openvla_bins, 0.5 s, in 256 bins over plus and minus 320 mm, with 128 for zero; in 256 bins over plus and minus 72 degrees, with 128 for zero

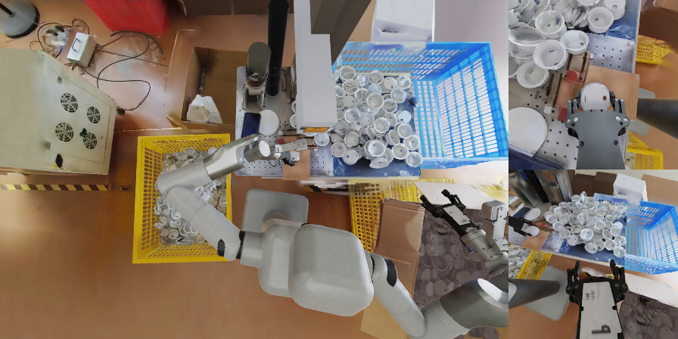R 613 93 685, -17 -72 68, 97 -24 -1, 70. L 173 -69 923, 66 -3 75, 20 97 -14, 65. Camera 947, 0 -13 -99

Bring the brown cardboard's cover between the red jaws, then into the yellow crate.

128 128 128 128 128 128 255 128 118 129 128 131 127 190
